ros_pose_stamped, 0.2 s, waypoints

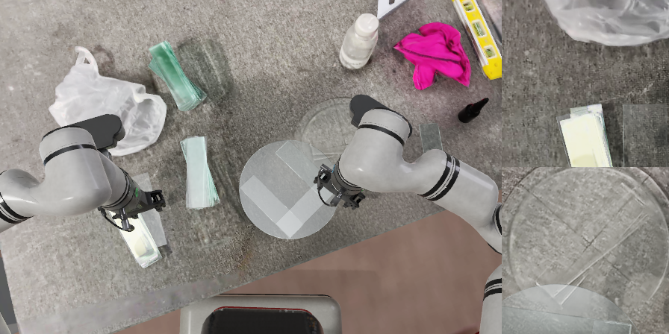R 306 -138 44, 0 -1 -100, -58 -82 0, 51. L 269 207 81, 0 0 -100, 31 -95 0, 38. Camera 157 -1 880, 23 2 -97, 1 -100 -2
right_pose: {position: {x: 0.3063, y: -0.1377, z: 0.0443}, orientation: {x: 0.953, y: -0.302, z: 0.002, w: 0.002}}
right_gripper: {position: 0.0506}
left_pose: {position: {x: 0.2688, y: 0.2068, z: 0.0808}, orientation: {x: -0.987, y: -0.158, z: 0.002, w: 0.002}}
left_gripper: {position: 0.0375}

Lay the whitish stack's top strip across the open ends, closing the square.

right_pose: {position: {x: 0.3179, y: -0.1658, z: 0.0451}, orientation: {x: 0.963, y: -0.268, z: 0.002, w: 0.002}}
right_gripper: {position: 0.0516}
left_pose: {position: {x: 0.2796, y: 0.1771, z: 0.0808}, orientation: {x: -0.995, y: -0.095, z: 0.002, w: 0.003}}
left_gripper: {position: 0.0265}
